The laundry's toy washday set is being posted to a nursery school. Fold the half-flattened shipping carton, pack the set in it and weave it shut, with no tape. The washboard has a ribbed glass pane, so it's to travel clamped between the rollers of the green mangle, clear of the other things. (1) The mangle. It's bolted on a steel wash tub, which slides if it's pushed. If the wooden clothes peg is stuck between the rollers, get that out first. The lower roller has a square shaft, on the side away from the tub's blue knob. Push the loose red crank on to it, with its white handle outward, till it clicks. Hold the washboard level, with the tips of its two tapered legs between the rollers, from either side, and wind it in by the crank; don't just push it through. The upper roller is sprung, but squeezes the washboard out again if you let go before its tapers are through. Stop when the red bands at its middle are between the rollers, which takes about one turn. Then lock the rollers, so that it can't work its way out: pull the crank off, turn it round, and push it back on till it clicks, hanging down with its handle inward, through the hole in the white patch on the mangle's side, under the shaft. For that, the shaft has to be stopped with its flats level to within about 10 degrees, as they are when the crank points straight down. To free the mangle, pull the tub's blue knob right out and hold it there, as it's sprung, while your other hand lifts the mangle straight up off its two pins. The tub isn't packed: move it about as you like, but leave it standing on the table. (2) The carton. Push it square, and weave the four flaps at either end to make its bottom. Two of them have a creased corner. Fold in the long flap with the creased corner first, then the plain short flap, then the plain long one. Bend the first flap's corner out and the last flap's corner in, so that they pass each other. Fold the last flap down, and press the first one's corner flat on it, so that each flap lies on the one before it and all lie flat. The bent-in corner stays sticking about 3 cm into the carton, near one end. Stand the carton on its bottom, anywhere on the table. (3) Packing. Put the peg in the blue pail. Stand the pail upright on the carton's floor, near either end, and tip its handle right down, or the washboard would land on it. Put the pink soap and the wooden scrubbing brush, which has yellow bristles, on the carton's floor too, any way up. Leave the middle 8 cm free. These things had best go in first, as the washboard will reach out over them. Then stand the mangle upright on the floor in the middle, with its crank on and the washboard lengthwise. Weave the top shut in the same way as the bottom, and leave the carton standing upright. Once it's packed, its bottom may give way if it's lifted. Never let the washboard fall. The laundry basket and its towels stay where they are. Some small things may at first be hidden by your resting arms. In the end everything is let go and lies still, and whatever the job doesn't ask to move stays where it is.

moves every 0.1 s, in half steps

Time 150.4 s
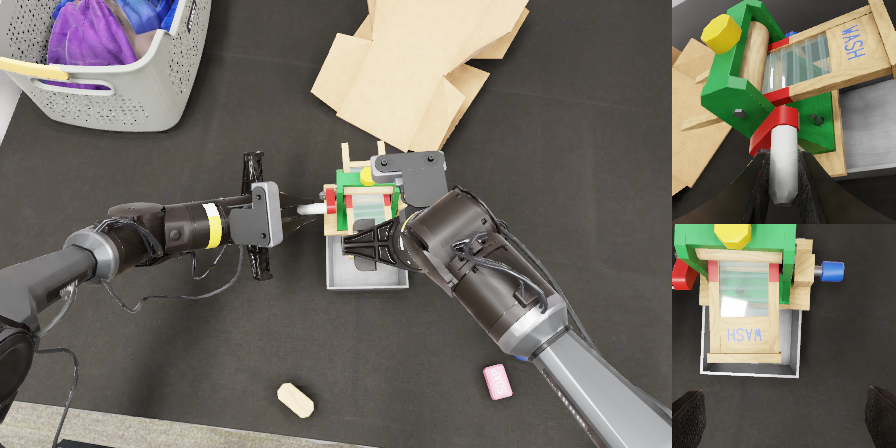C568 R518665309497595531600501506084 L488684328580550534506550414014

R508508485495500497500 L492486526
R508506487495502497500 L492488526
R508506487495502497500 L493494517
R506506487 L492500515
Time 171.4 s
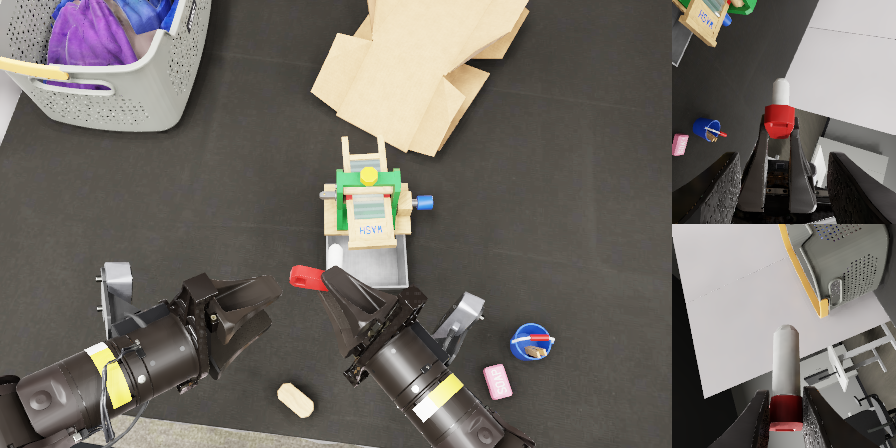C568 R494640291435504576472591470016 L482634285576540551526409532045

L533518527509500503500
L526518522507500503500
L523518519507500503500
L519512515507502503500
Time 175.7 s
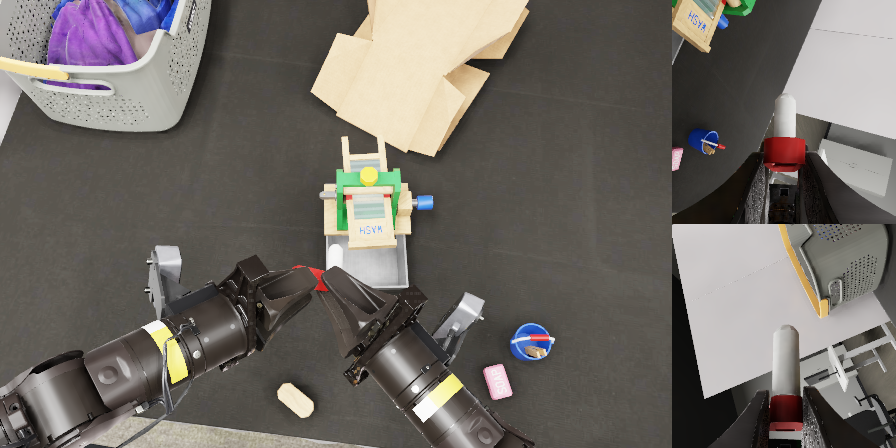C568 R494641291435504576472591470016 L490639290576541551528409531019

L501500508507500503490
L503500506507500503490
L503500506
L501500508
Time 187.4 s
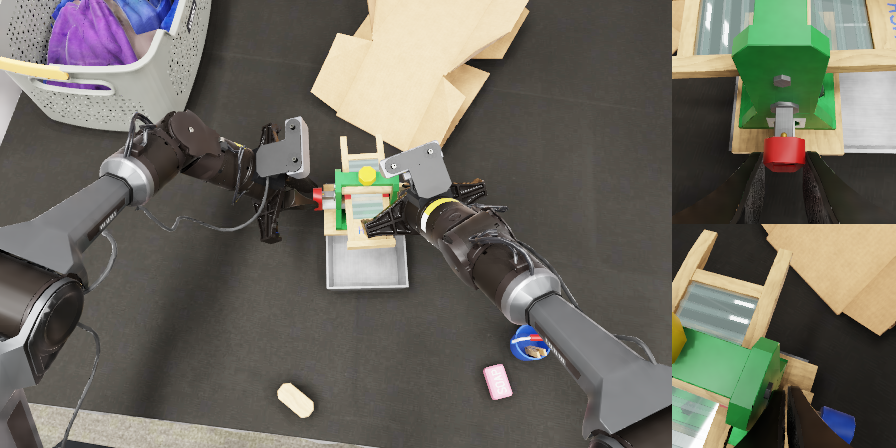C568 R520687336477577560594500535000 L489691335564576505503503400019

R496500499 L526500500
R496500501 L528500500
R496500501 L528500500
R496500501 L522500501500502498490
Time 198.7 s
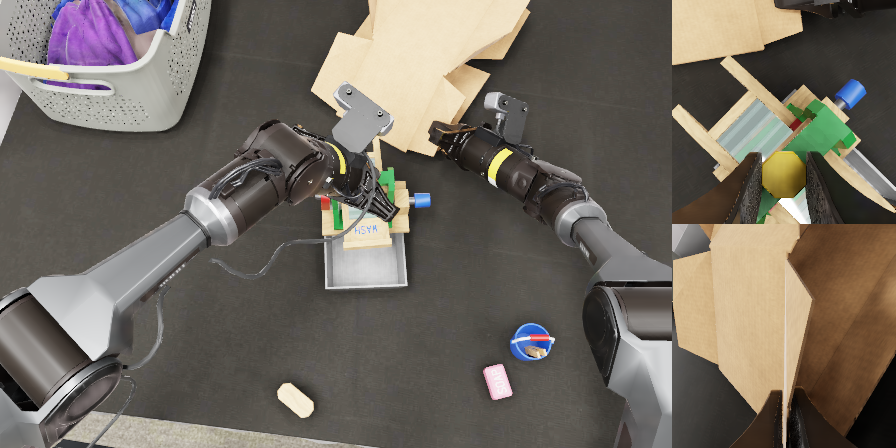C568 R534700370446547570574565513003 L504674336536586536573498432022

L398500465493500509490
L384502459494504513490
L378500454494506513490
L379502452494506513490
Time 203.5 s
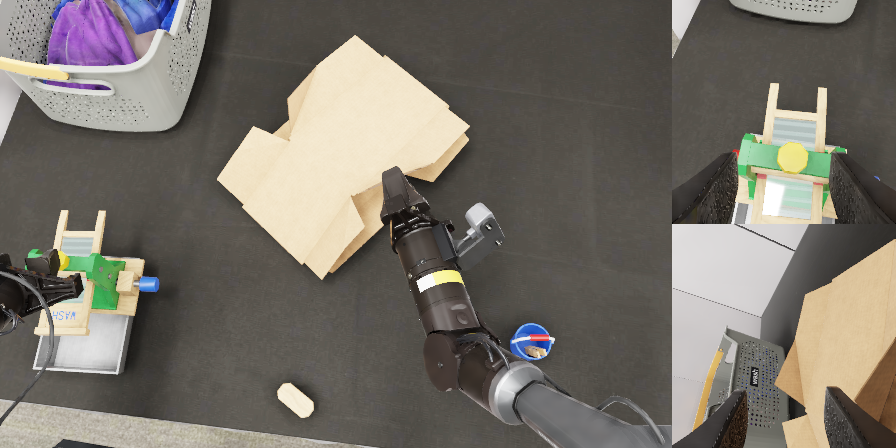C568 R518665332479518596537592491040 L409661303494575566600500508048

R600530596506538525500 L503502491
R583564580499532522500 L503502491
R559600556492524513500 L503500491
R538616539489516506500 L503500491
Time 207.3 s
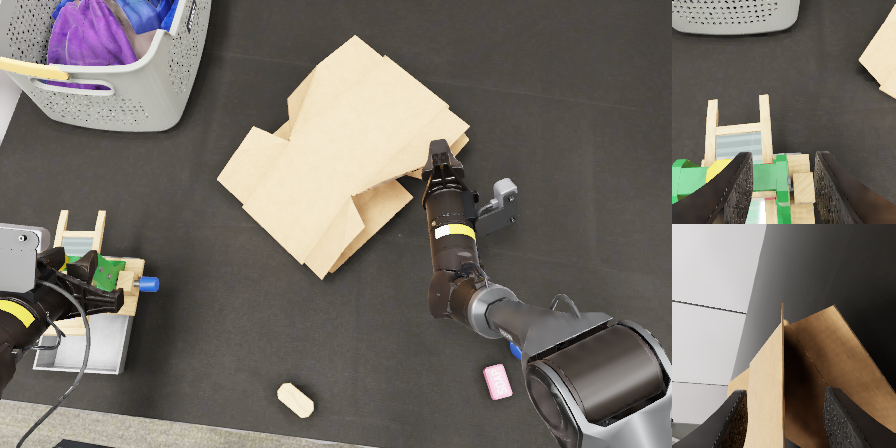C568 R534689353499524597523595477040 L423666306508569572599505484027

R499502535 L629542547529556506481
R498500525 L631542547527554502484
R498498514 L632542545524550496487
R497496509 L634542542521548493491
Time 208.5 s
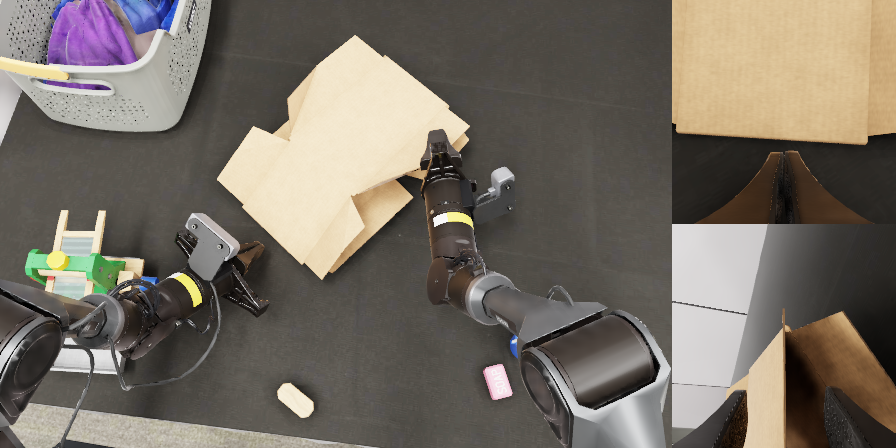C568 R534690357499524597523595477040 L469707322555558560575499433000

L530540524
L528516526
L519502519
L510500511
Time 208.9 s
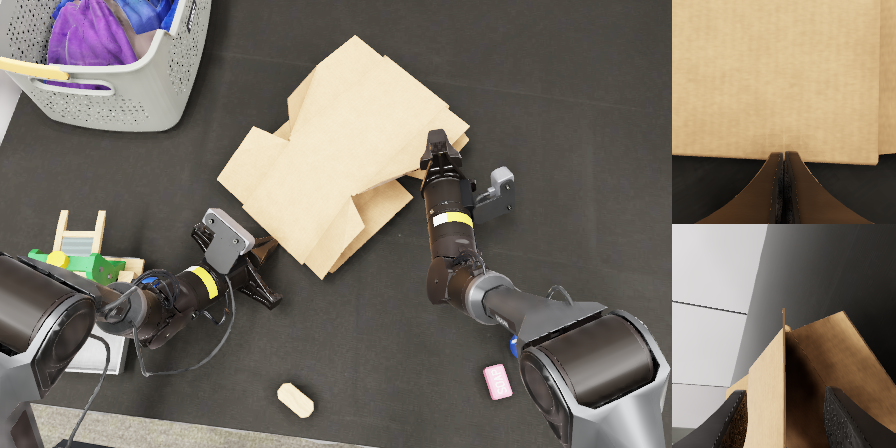C568 R534690357499524597523595477040 L473710325556556560574499432000

L502504502
R500496500 L500506500
L500506500
L500504500
hold
hold
L500504500
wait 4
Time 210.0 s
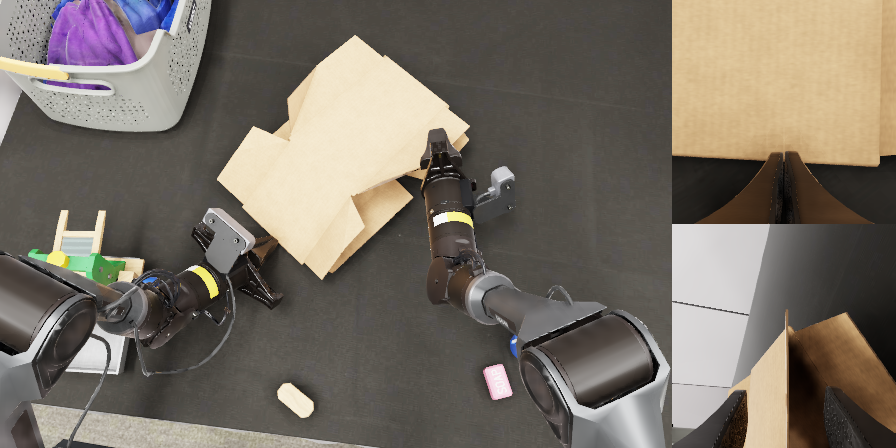C568 R534689357499523597523595478040 L473710325556557561574499433000

hold
hold
R499500506
R500502512
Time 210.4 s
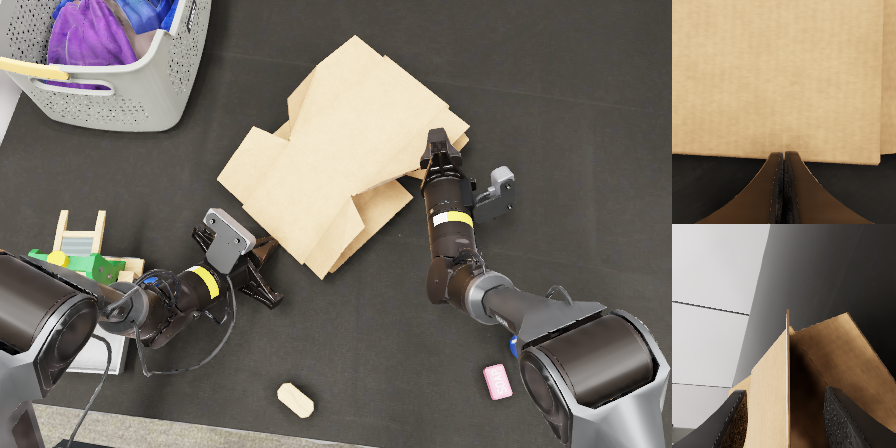C568 R534689358499523597523595478040 L473711325556557560574499433000

R500502512
R502506510
R503508508
R503508506496500501490
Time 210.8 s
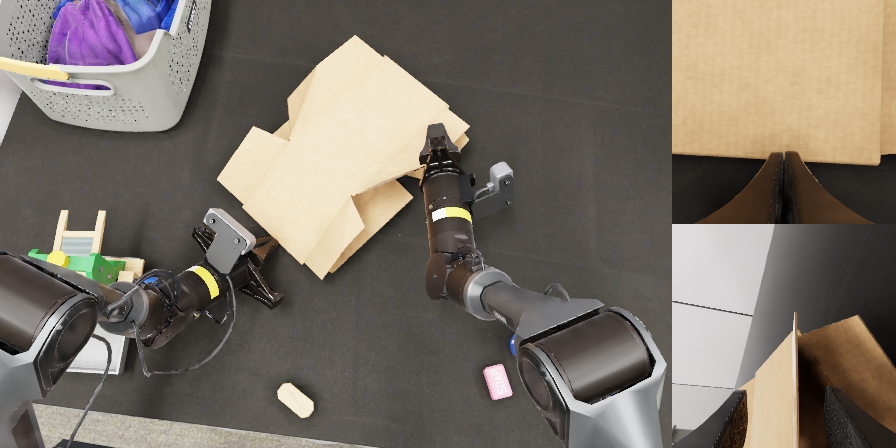C568 R533689359499521598523595479037 L473711325556557560574499433000

R503508504496500501490
R502508502496500501489
R502508502498500500494
R502508500
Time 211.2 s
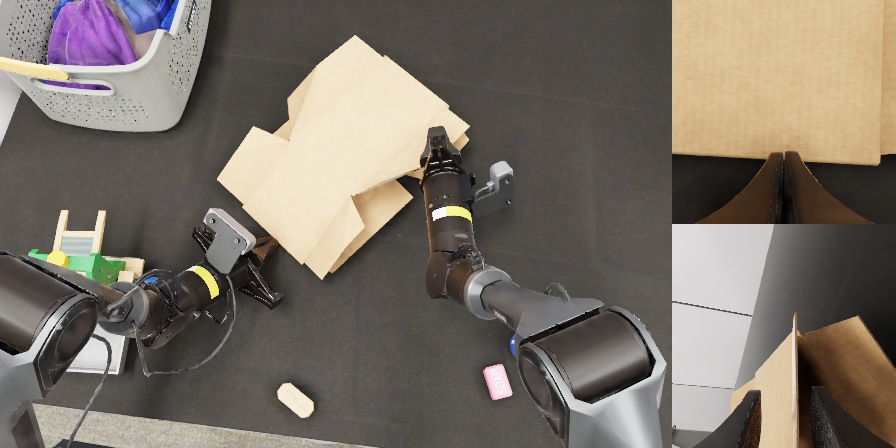C568 R533689359499522598523595479025 L473711325556557560574499433000

R502508500
R502504502
R502504502
R502504502498500500490
R502504502498500500490
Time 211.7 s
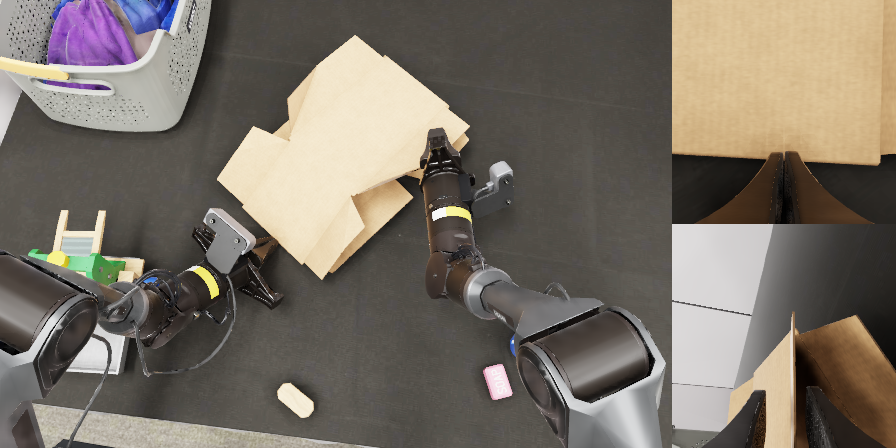C568 R533689359499522598523595479018 L473711325556557560574499433000

R502504502498500500486
R502504502498500500488
R502504502498500500493
R502506500
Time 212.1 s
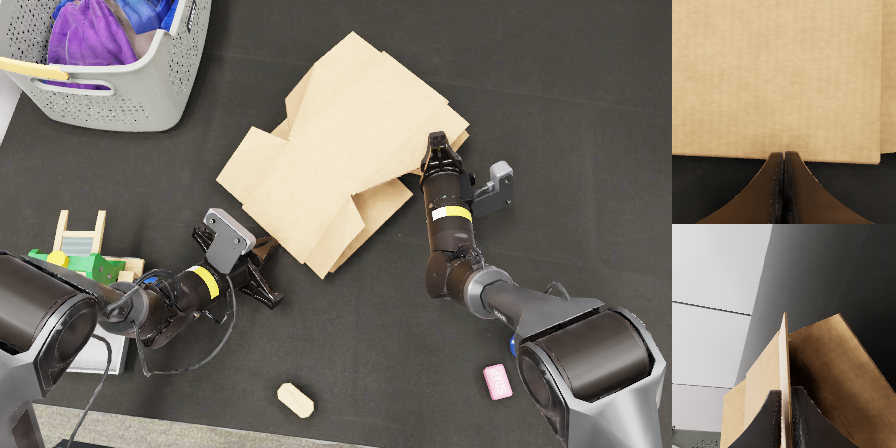C568 R533689359499522598523595479004 L473711325556557560574499433000

R502504500
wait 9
R490486489
R479470479
R469458466
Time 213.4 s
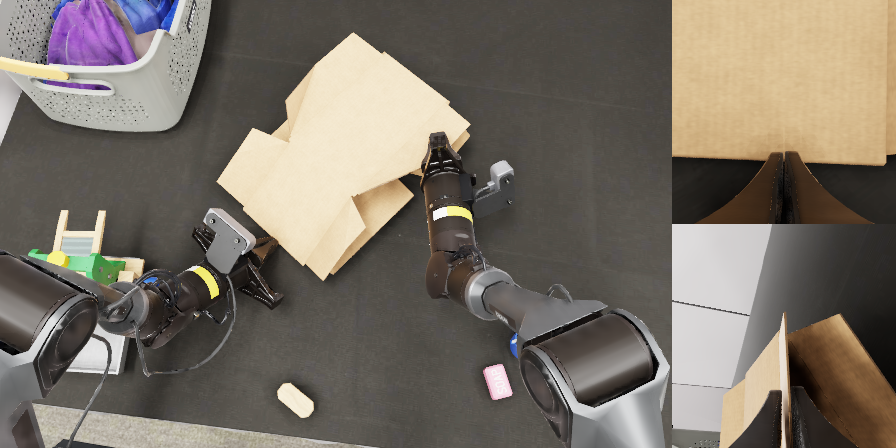C568 R534688359499523597524595478003 L473711325556557560574499433000

R461452459
R457452458499502506498
R455456454499502508498
R448464451500500510498
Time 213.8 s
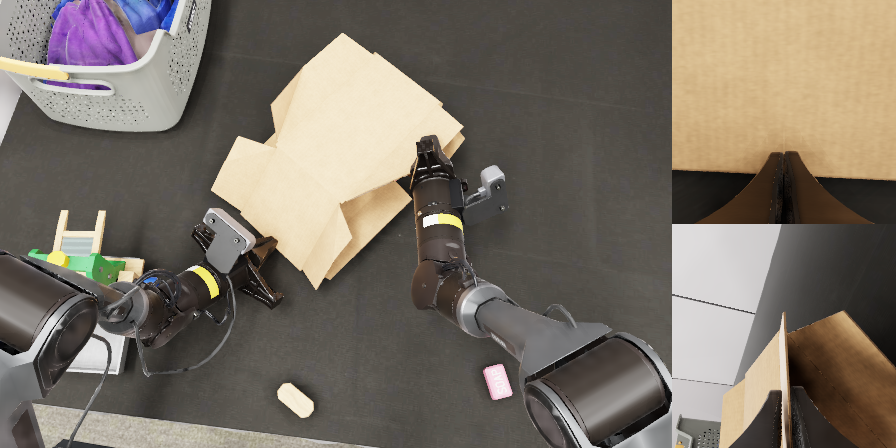C568 R529681353501523597527594478003 L473711326555557561574499433000

R443470448500498510498
R454480461500498510498
R456486462499498508498
R456490464497498509498
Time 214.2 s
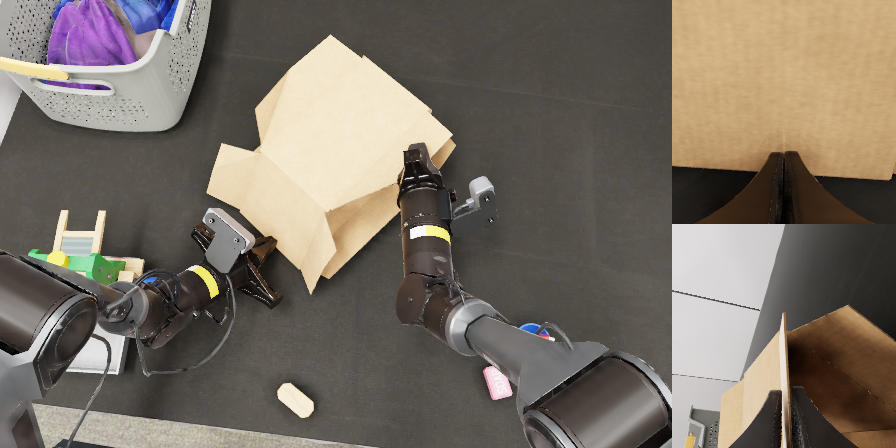C568 R524677348501522598526594478003 L473711326555557561575499433000

R454492463497498507498
R457496468497496507498
R461500470499496506498
R465504471497496507498
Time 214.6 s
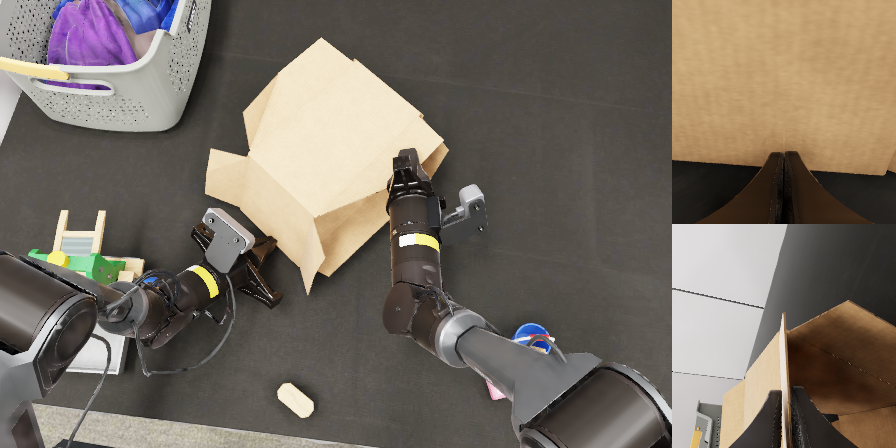C568 R521675345502521598525595479003 L472711326555557561575499433000

R465506471497496505498
R465508471497496505498
R466508473496496503498
R467508473496496503498
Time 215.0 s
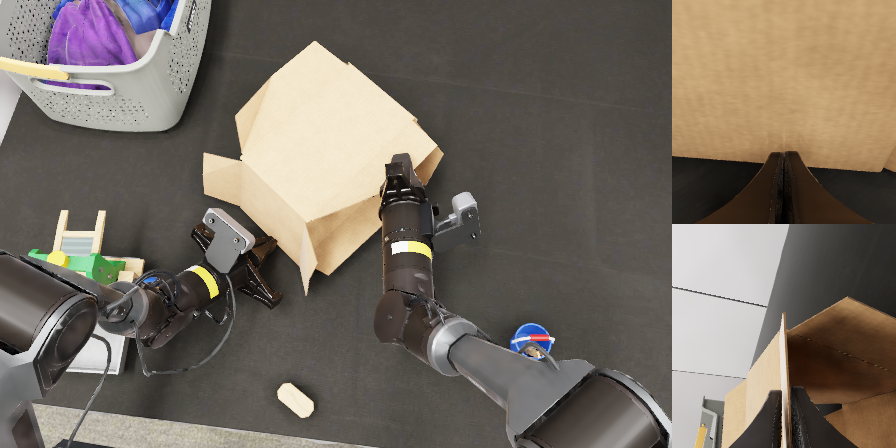C568 R518674342502521598524595480003 L473711326555557561575499433000

R470510474494494503498
R475512480494494503498
R479512483494496503498
R481512485494496503498
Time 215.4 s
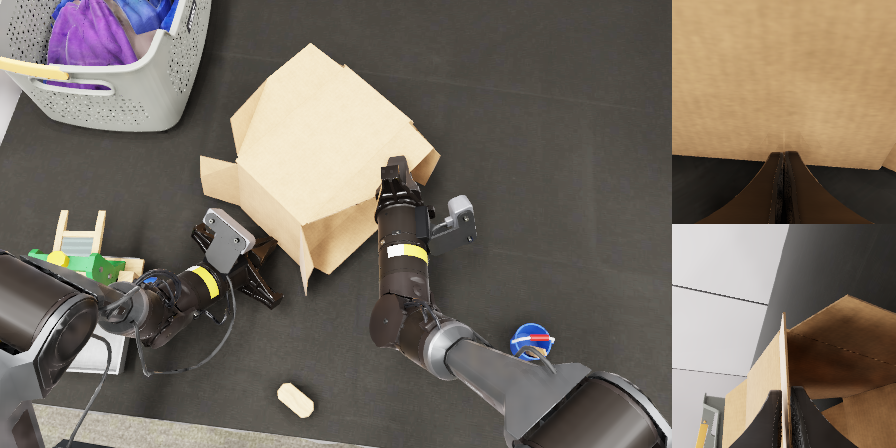C568 R517674341502521598523595480003 L473711325555557561575499433000

R481512485494496501498
R481512485494496501498
R481512485494494501498
R481512485496494501498
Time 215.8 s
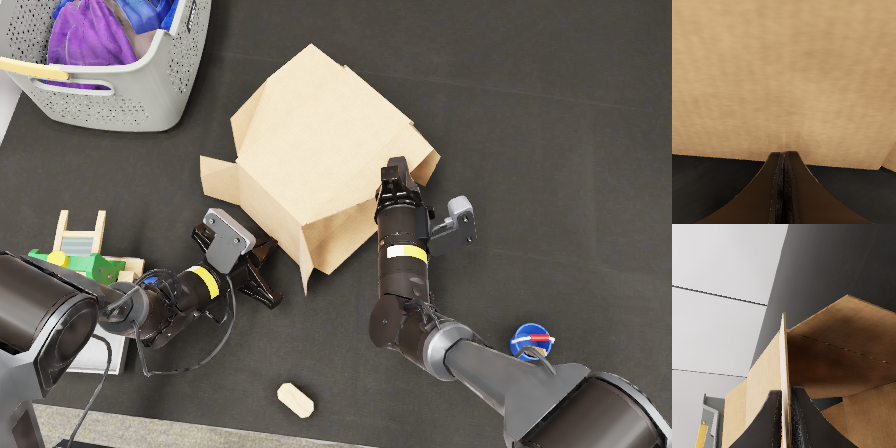C568 R517674341502521598523595479003 L473711325555557560574499433000

R481512485496494503498
R482512487494494503498
R482512487496496501498
R482512487496494501498
R480510487496494501498
R482512487496494501498
R482512487496494501498
R482512487494494501498
R482512487496494501498
R482510487496494501498
R482512487496494501498
R482512487494494501498
R482512487494494501498
R482512487496494501498
R482512487496494501498
R482512487494494501498
R482512487496494501498
R482512487496494501498
R482512487494494501498
R482512487494494501498
R477512481494496503498
R472512478493498505498
R472512478495496505498
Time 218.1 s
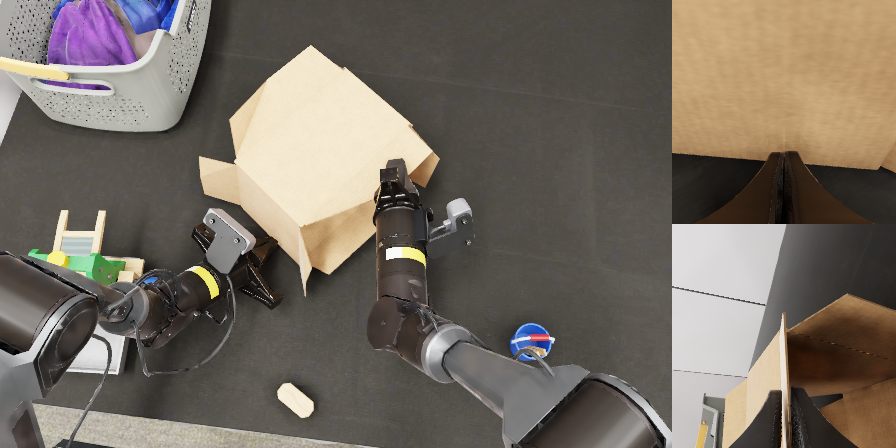C568 R516675340502522598522595479003 L473711325555557560574499433000

R472512478495498505498
R472512476493498505498
R477512479495498505498
R479510483494498503498
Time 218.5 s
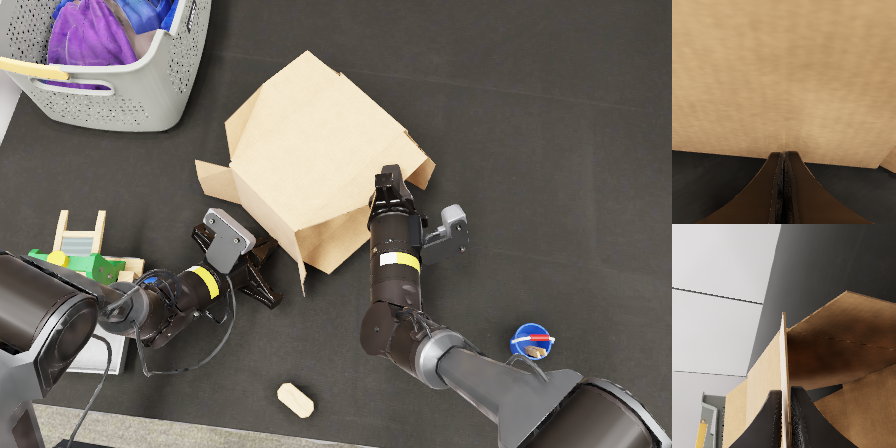C568 R515675339503523597521595477003 L473711325555557561574499433000

R482508487
R482508489
R482506489
R482506489
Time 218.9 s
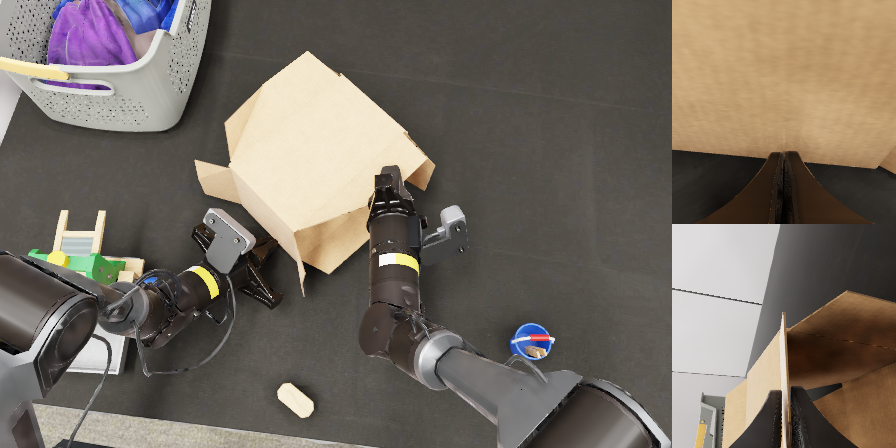C568 R515675338503523597521595477003 L473711325555557561574499433000

R482506489496496503498
R482506491496496503498
R482508491496496503498
R484508490496496503498
R482506491496496503498
R482506491496496503498
R482508491496496503498
R482508491
R482506491496496503498
R482506491496496503498
R482508491496496503498
R482508491496496503498
R482506491496496503498
R482506491496496503498
R482508491496496503498
R482508491496496503498
R482506491496496503498
R482506491
R482508491496496503498
R482508491496496503498
R482506491496496503498
R480510487495496505498
R477514483493496507498
R478514485493496507498
R478512485493496507498
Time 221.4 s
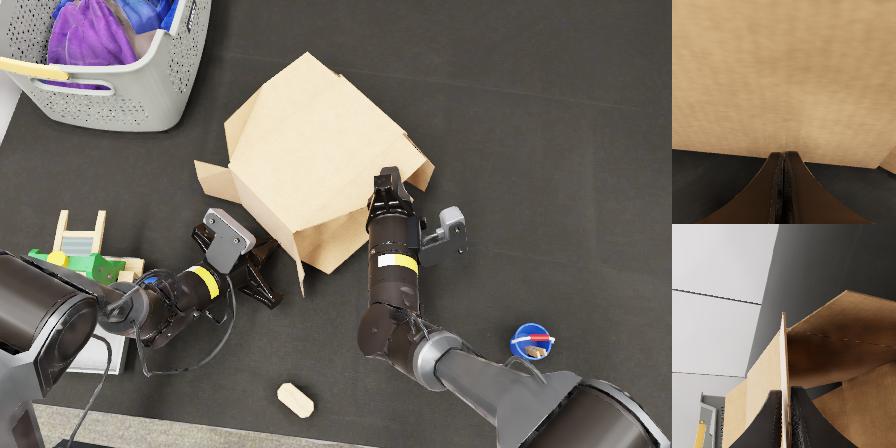C568 R515675338503523597520595476003 L473711325555557561574499433000

R480512487493496507498
R478512487493494505498
R478510487493494505498
R480510487495494505498
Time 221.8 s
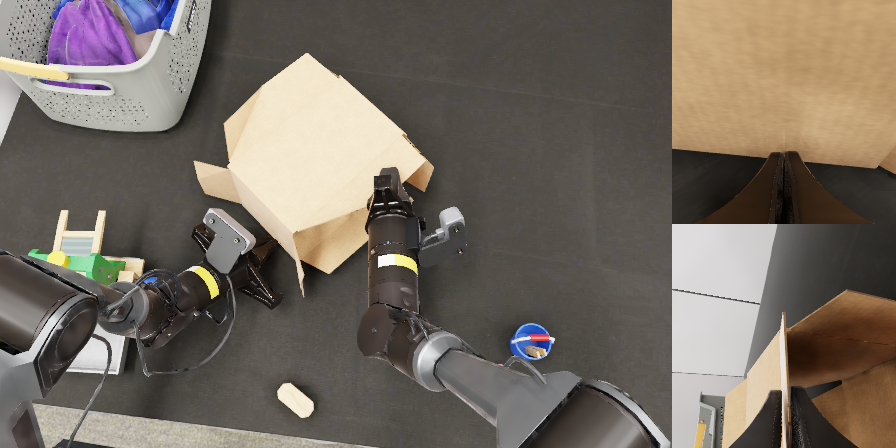C568 R515676338503524597520595476003 L473711325555557561574499433000

R480510489495496505498
R480510489495496505498
R480510489495494505498
R480510489495496505498
R480510489495496505498
R480510489495496505498
R480508489495496505498
R480510489495496505498
R480510489495494505498
R480510489495494505498
R480510489495496505498
R480510489495496505498
R480508489495494505498
R480508489495494505498
R480510489495496505498
R480510489495496505498
R480508489495494505498
R480508489495494505498
R480510489495496505498
R480510489495496505498
R480508489495494505498
R480508489495494505498 L481474483
R480510489495496505498 L460448464
R480508489495496505498 L463406469509496509526
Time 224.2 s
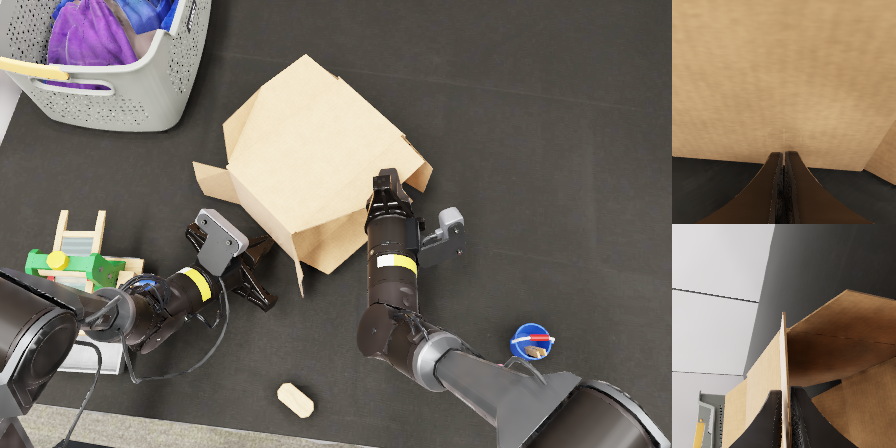C568 R514676338503525597519595475003 L472706324557555561574500432000

R482508489497496505498 L469384484515490520526
R484508490497496505498 L482370499511482521540
R486506490497496505498 L484368504501476518529
R487506492497498505498 L487384510489476508532
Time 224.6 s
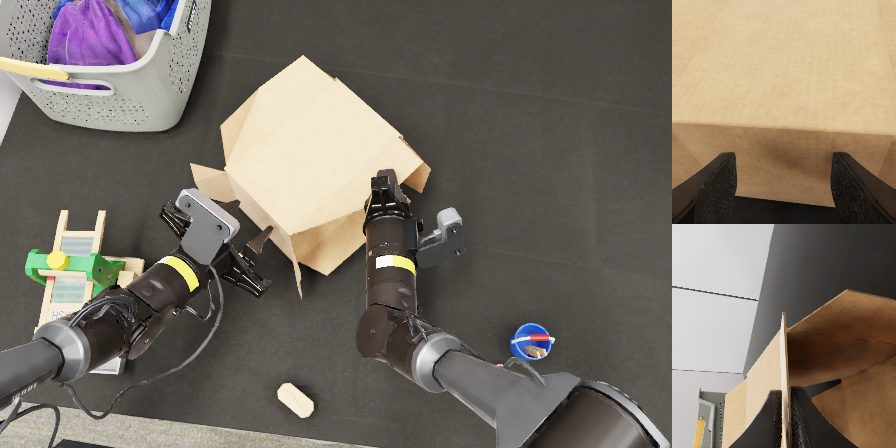C568 R514676338502525597519595475003 L469679325546553572579513440055

R487506492497498505498 L491402509480480499520
R487506492 L496424517471484492520
R487506492 L500436526466486489512
R487506492 L503446544461490484511
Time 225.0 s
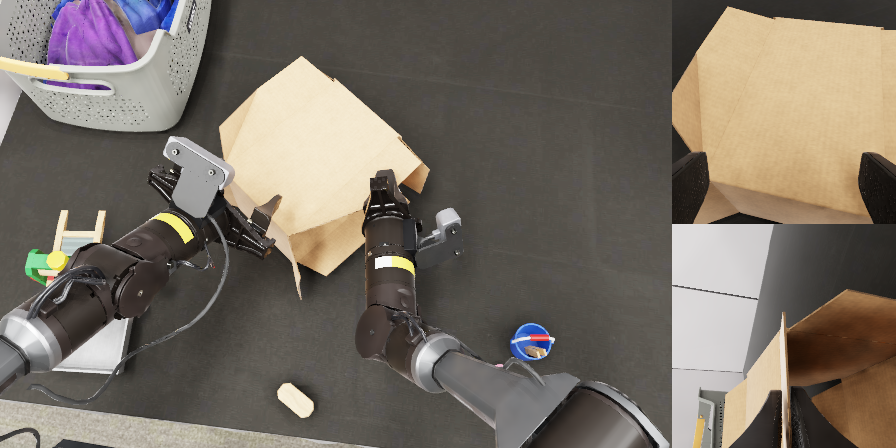C568 R513676337501525597519595475003 L470663330543559569584503446080

R491506491 L503452558458492478506
R495506495 L511478587449506469500
R497504496 L521498608439514461500
R500504498 L526510619444532450500
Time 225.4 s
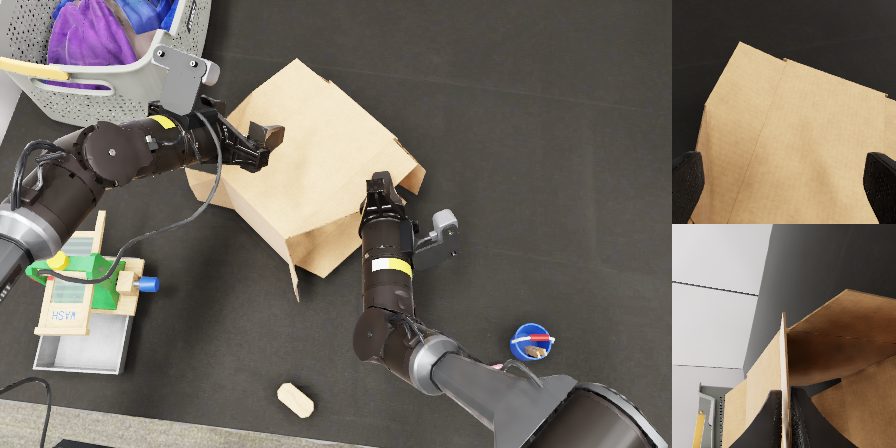C568 R512676337500525597519595475003 L471657349554565553582474449084

R500504498 L530512617450544441500
R500506498 L530528607471546446500
R500504498 L529542599487542453500
R500504498 L521532556493528471500
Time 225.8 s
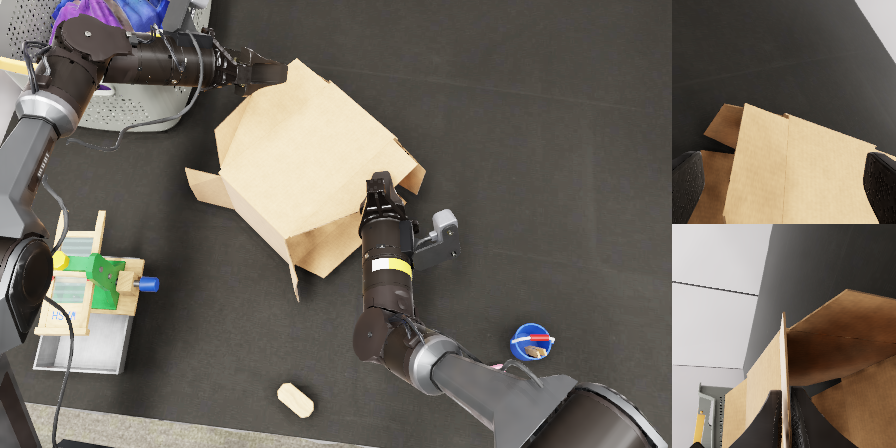C568 R512676337500525597519595475003 L474663371578554532561446442084

R500504498 L514514514496516484500
R500504498 L510494488497510492500
R500504498 L508486487499508494500
R502506498 L506488487499506494500
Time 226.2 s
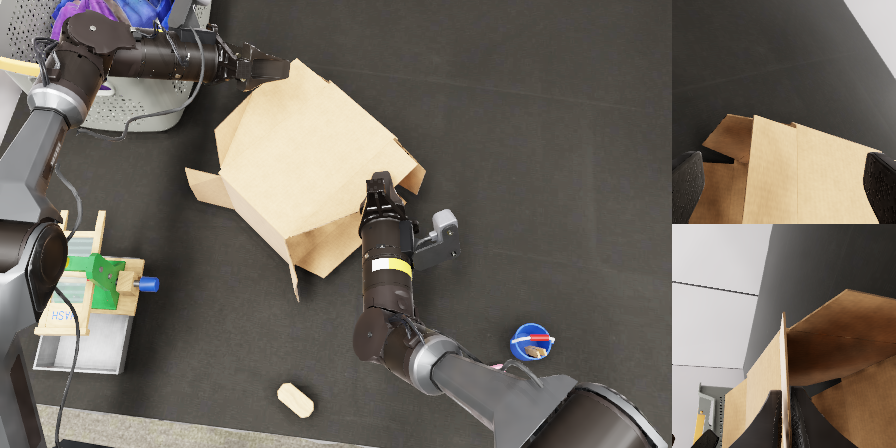C568 R512676337500525597519595475003 L475665373580552529558444440084

R500504498 L506490487497506494500
R500504498 L506492487497506494500
R500504498 L504494485497506496500
R500504498 L504494487497506496500
R500504498 L504494487497506496500
R500504498 L504494485497506496500
R500504498 L504494485497506496500
R500504498 L504494487497506496500
R500504498 L504494487497506496500
L504494485497506496500
L504494485497506496500
L504494485497506496500
L504494485497506496500
L504494485497506494500
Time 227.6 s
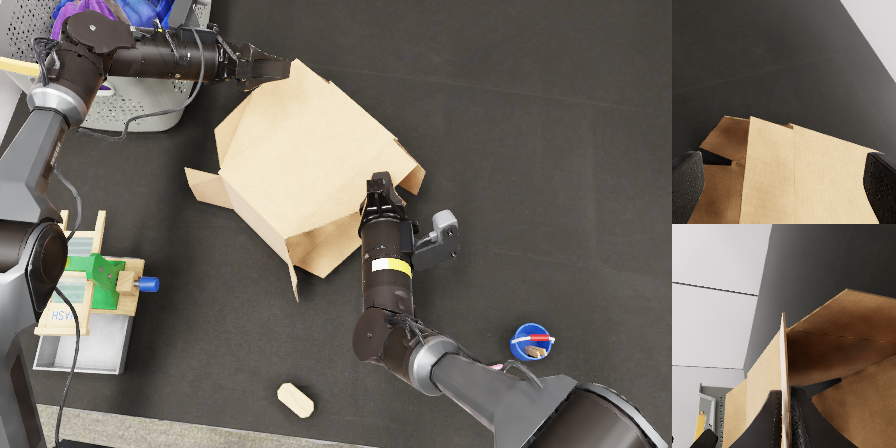C568 R512676337500525597519595475003 L475665373581551529557444439084

L504494487497504496500
L503496491
L501496494
L501496496
L501496496
L501496496
L516510498
L526520498496500499500
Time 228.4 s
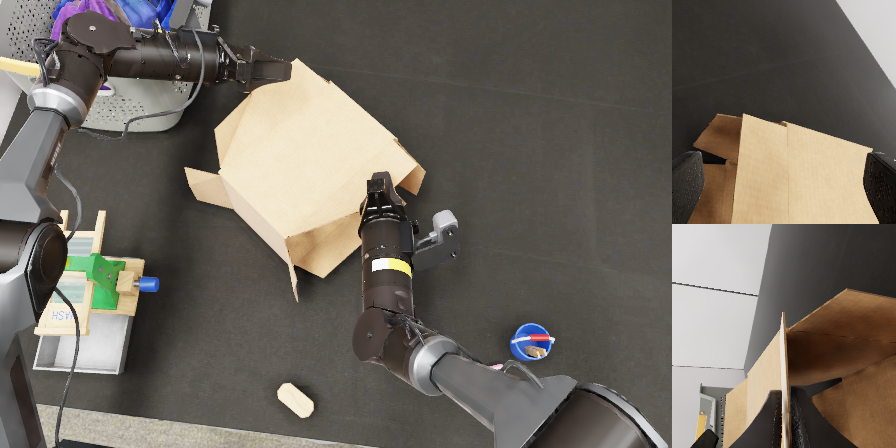C568 R512676337500525597518595475003 L476664371582550527555443439084

L532528499
L533534501496498501500
L525532504
L519528505
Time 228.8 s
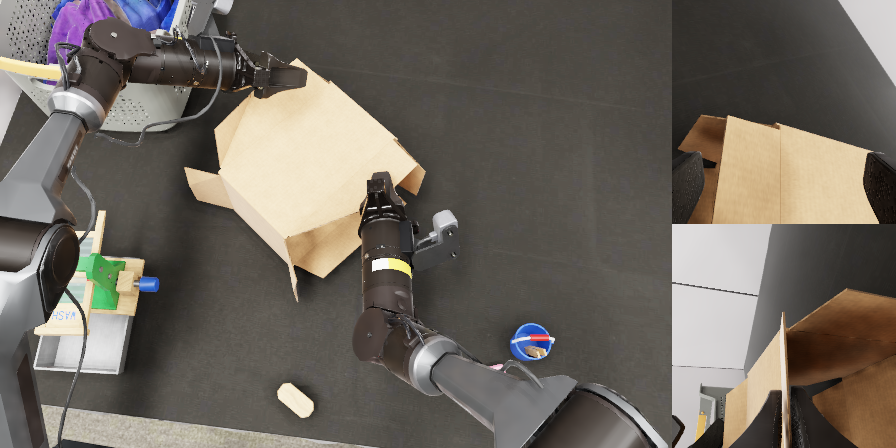C568 R512676337500525597518595475003 L481668371582551526555443439084

L517524505
L517520505
L517520507
L515514508
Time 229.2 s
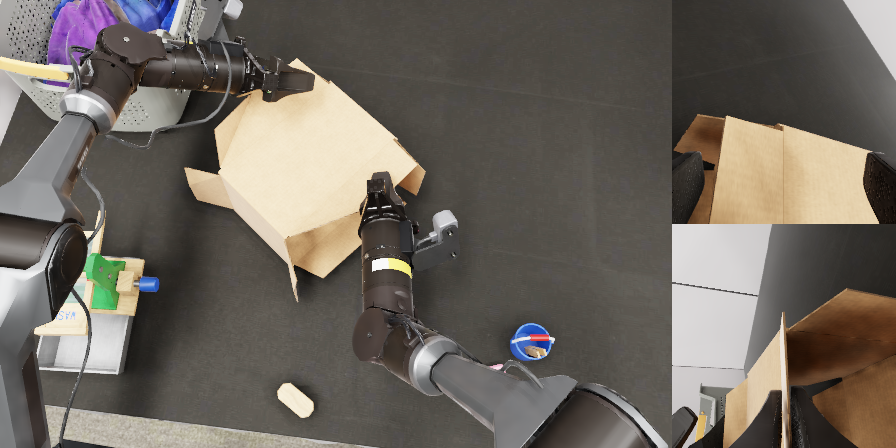C568 R512676337500525597518595475003 L483671372582551526555443440084

L513510508
L511508506
L509506505498496498490
L507506505498496498490
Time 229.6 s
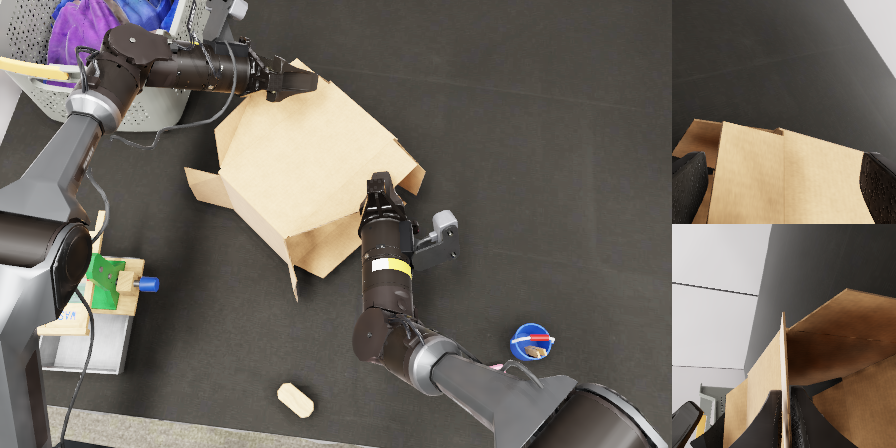C568 R512676337500525597518595475003 L484671372582551526555443439080

L505506503498498498493
L505506503
L504506501
L504506501
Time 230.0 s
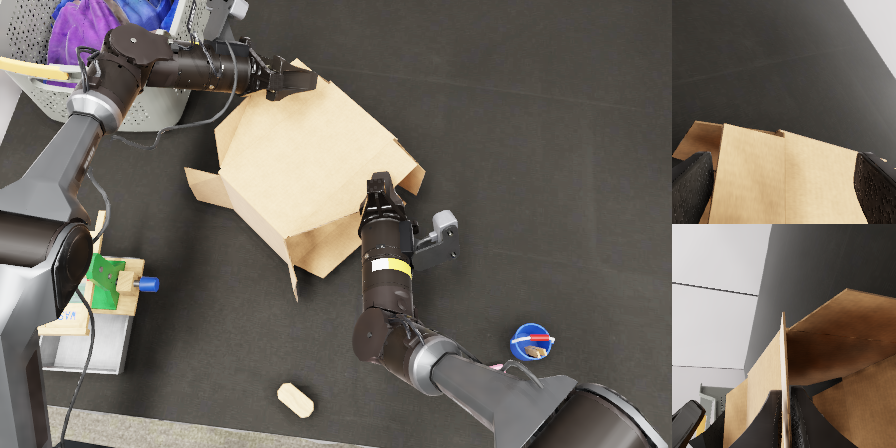C568 R512676337500525597518595475003 L484671372582551527556443439074

L504504501
L504506501498498498490
L504506501498498498490
L504506501498498498481
L504506501498498498483
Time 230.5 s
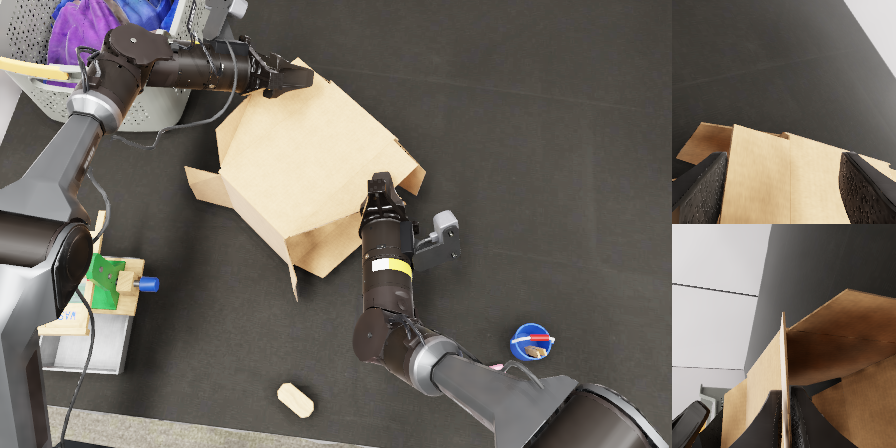C568 R512676337501525597518595475003 L484671373581551528556444440054

L504506499498500498490
L505506495
L505506493
L505506493
L505506493
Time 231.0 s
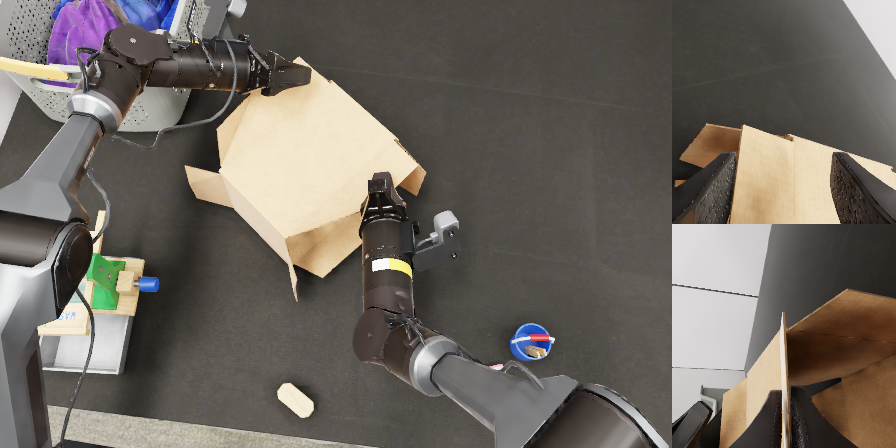C568 R512676337501525597517595475003 L484671374581551529557443440049

L505506493496502501490
L505506493496502501490
L507504493496502501481
L507504493498502500483
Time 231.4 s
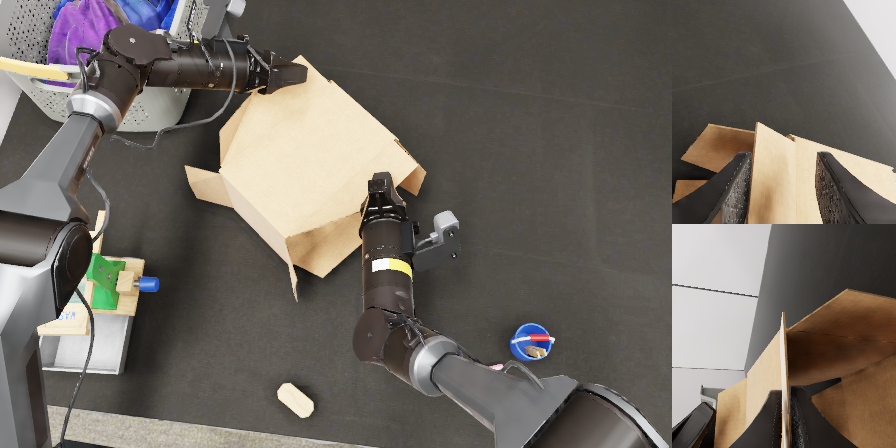C568 R512676337501525597517595475003 L483671374581551529557443441029

L507506493498502500491
L507506493
L507504493
L505502495
L505502495
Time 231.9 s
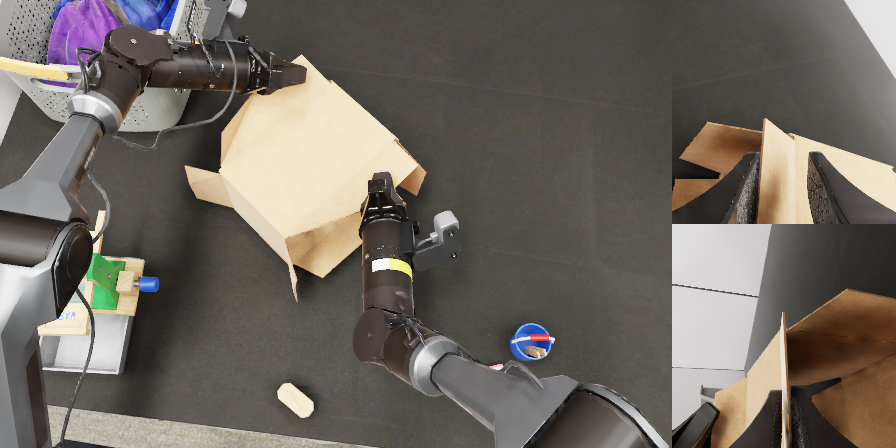C568 R512676337501525597517595475003 L484672374581551529557443441024

L505502495498502500490
L505502495498502500490
L505502495498502500486
L507502495498502500488
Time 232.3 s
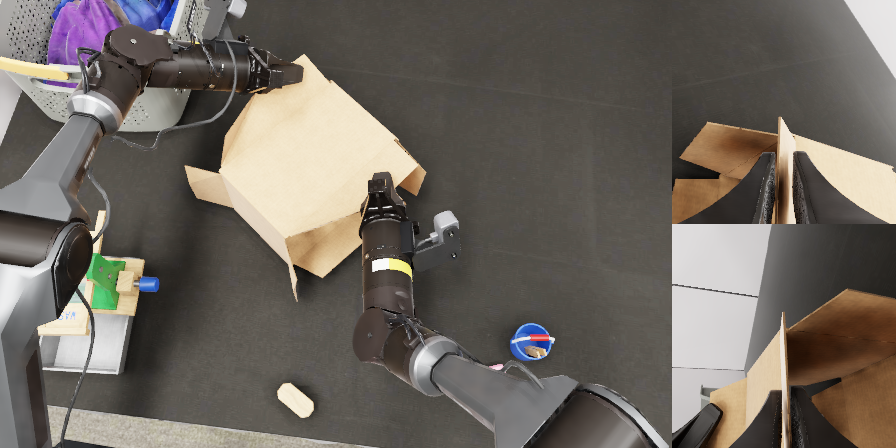C568 R512676337501525597517595475003 L484671373581551529557443441006

L505502495498502500492
L502504500
L500508500
L500508502
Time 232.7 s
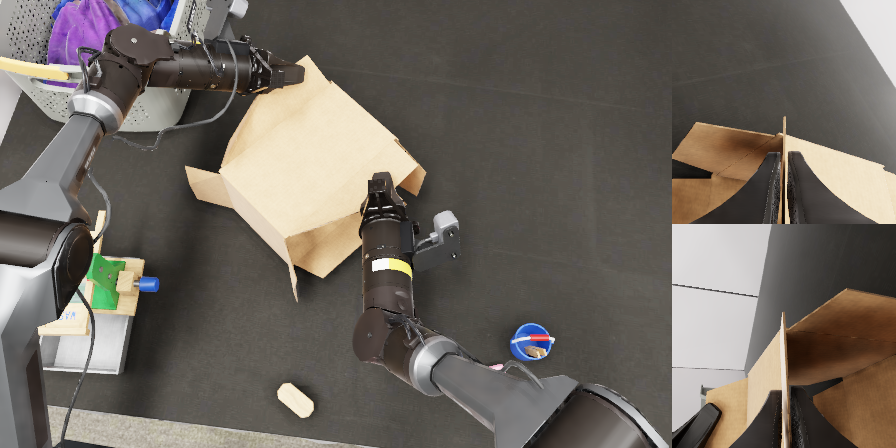C568 R512676337501525597517595475003 L484671373582550528556442441003

L500508502
L500508502
L500508502
L500508502
L500508502
L500508500
L500506500
L500506500
L500506500
L500506500
L500506500
L500506500
L500506500
L500506500
L500506498
L500506500
L500506500
L500506500
L500506500
L500506498
L500504498
L500504498
L500506500
L500504500
L500504498
L500504498
L500506498
L500504498
L500506498
L500504500
R500500500500500498524 L500504500
R500500500500500500524 L500504498
R502498500500500500515 L500506498
R507482503506502501500 L500506498
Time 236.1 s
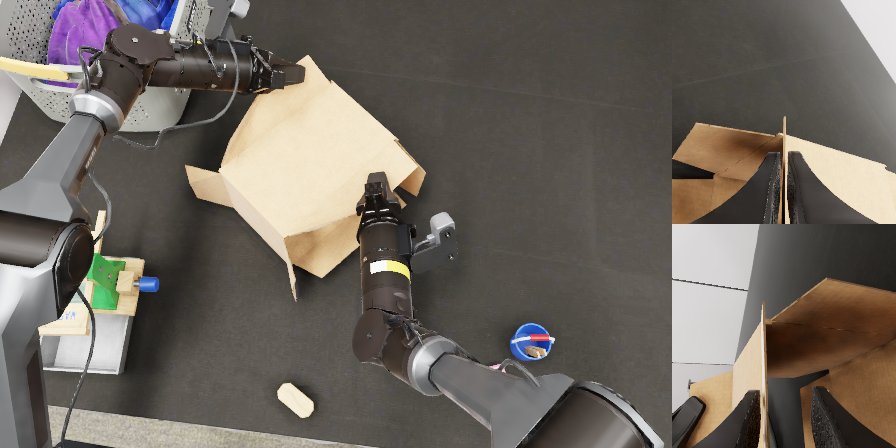C568 R511679336499529596518594472026 L485671373582550528556443440003

R507480503506502501500 L500504498
R507480505506502501500 L500506498
R507480503506502501500 L500506498
R507478503506502501500 L500504498
R509478503506502501500 L500506498
R527470476506502501500 L500506498
R545462449506502499500 L500504498
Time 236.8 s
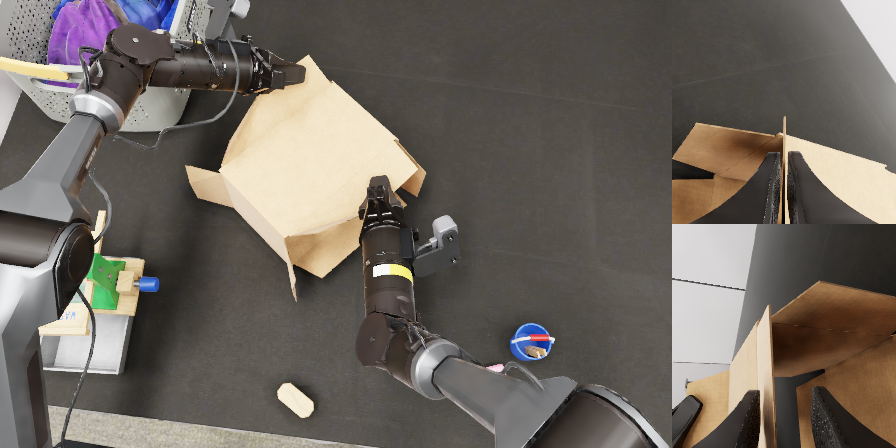C568 R513680333499531595519593470026 L485671373582550528556443440003

R550450442508498497500 L498504498
R545438449511496494500 L498506498
R527432478516478475500 L498506498
R507432503520462457500 L498504498
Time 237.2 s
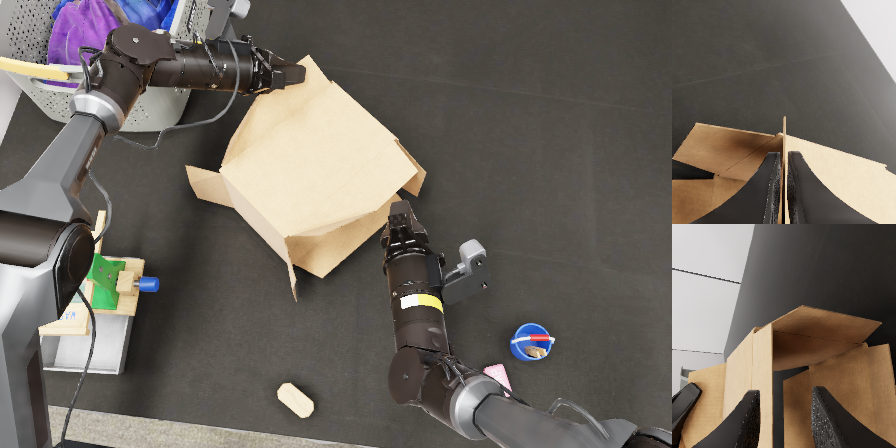C568 R518676325493532595530591472026 L485671373582550528556443440003

R498440514522452442500 L498504498
R498446514523450438500 L498506498
R500452510523452436500 L498506498
R499454508524454434500 L498506498
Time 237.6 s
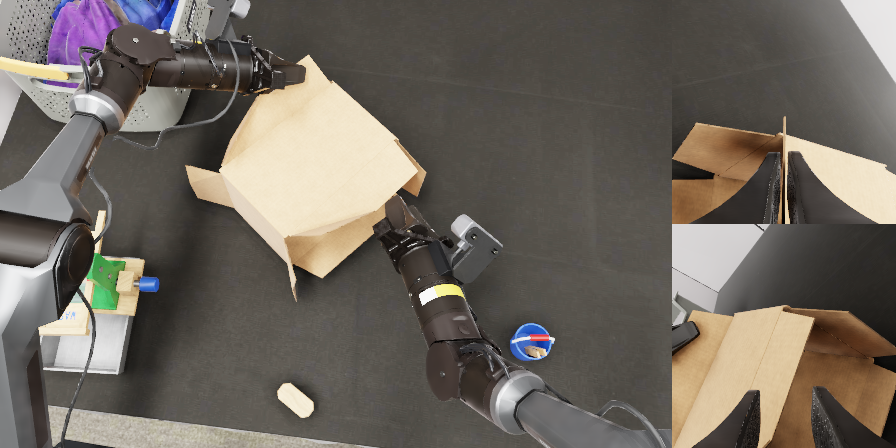C568 R517674325476533591565575490026 L485671373582550528556443440003

R479446507526448443490 L498504498
R460436506526444456490 L498506498
R450432502525440462485 L498506498
R447430500525442466487 L498504498
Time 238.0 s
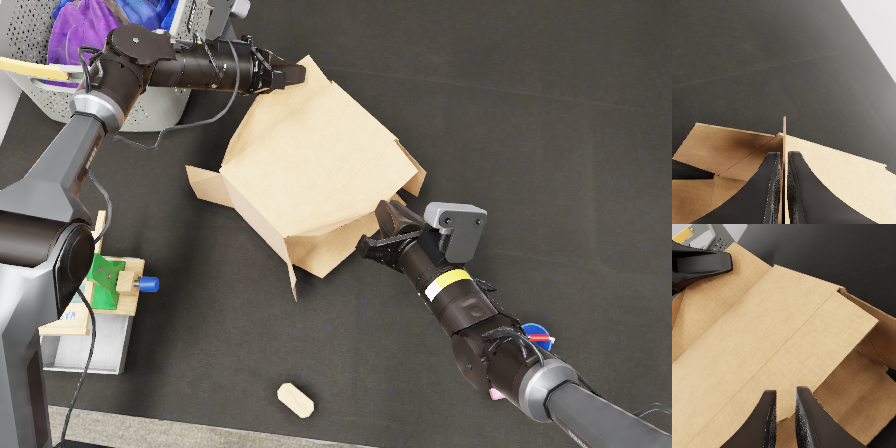C568 R511672324456538581582554519004 L485671373582550528556443440003

R466440501525448462492 L498504498
R484448504524454456500 L498506498
R512454514524464448500 L498506498
R532456523526470443500 L498504498
